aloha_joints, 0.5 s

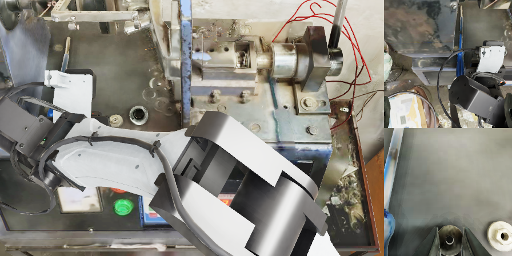R joints 61 135 96 -27 38 52, 342 175 341, 69 -2 -72, 0 -100 3, 21. L joints 12 77 97 -83 5 11, 276 277 629, 46 1 -89, 1 -100 0, 98. Camera 3 17 1019, 43 -2 -90, 0 -100 2
[0.216, 1.348, 1.689, -1.450, 0.090, 0.186, 1.00, 1.066, 2.352, 1.679, -0.478, 0.661, 0.906, 0.21]

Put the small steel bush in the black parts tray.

[0.216, 1.348, 1.689, -1.450, 0.090, 0.186, 1.00, 1.114, 1.839, 1.150, -0.507, 0.520, 0.871, 0.00]
